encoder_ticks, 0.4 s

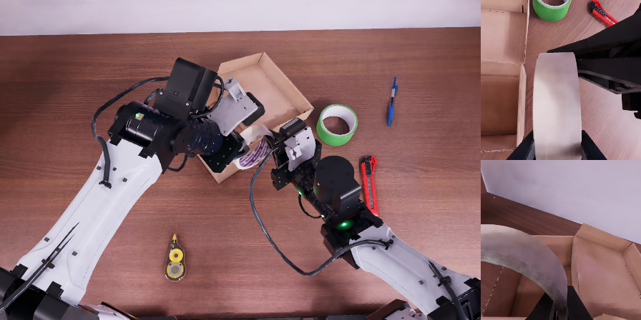R joints 27 80 29 40 -7 -2, 352 -39 211, 81 56 -20, 57 -82 0, 8. L joints -26 93 86 -56 24 19, 321 19 243, 20 -55 -81, -80 -57 19, 25. Camera 37 11 902, 36 1 -93, -1 -100 -1
2356,2954,2373,2498,1971,2030,8,1747,3109,3030,1412,2318,2264,25

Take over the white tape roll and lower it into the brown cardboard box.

2353,2953,2374,2498,1960,2029,35,1746,3110,3032,1413,2304,2266,0
